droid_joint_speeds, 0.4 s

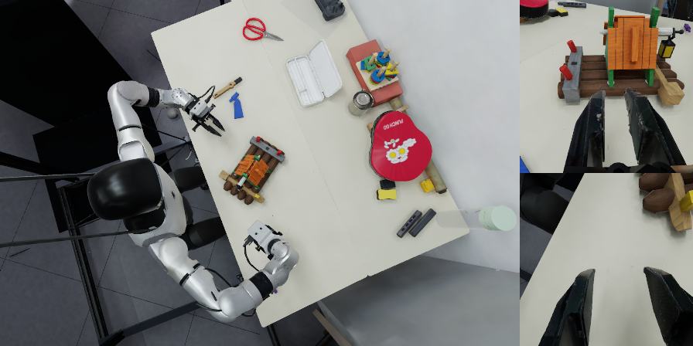R joints -80 -78 94 11 40 -25 74, 232 -174 92, -28 50 -82, 89 45 -3, 39. L joints -6 92 -52 0 -77 -45 -49, 234 185 111, 47 -86 -19, -87 -49 4, 16. Camera 240 -160 1040, 7 17 -98, 93 -37 0

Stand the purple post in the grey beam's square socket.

[0.04, -0.36, 0.05, 0.05, -0.32, -0.21, -0.04, 0.52, -0.27, 0.09, 0.07, 0.31, -0.15, 0.51, -0.11, 0.79]
